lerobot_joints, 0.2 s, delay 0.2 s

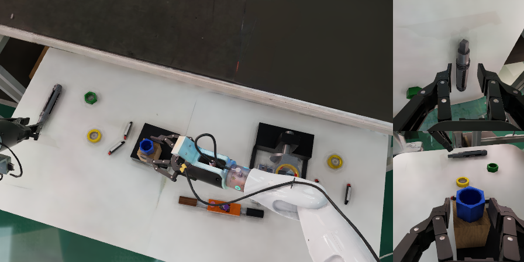R joints 67 -77 -67 37 -38 -49 -22, 455 179 124, 20 92 -33, 97 -22 -2, 52. L joints -95 20 108 -74 109 27 78, 478 550 62, 50 15 -85, 6 98 20, 35. Camera 232 5 931, 34 7 -94, 20 -98 0
{"right_j1.pos": 66.9, "right_j2.pos": -76.8, "right_j3.pos": -67.0, "right_j4.pos": 36.8, "right_j5.pos": -37.5, "right_j6.pos": -49.0, "right_j7.pos": -21.9, "right_grip.pos": 54, "left_j1.pos": -94.9, "left_j2.pos": 19.6, "left_j3.pos": 107.9, "left_j4.pos": -74.1, "left_j5.pos": 109.1, "left_j6.pos": 26.9, "left_j7.pos": 78.4, "left_grip.pos": 37}

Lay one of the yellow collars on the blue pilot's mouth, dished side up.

{"right_j1.pos": 66.7, "right_j2.pos": -70.8, "right_j3.pos": -67.6, "right_j4.pos": 44.7, "right_j5.pos": -37.7, "right_j6.pos": -47.9, "right_j7.pos": -18.8, "right_grip.pos": 54, "left_j1.pos": -94.9, "left_j2.pos": 19.6, "left_j3.pos": 107.9, "left_j4.pos": -74.1, "left_j5.pos": 109.1, "left_j6.pos": 26.9, "left_j7.pos": 78.4, "left_grip.pos": 38}
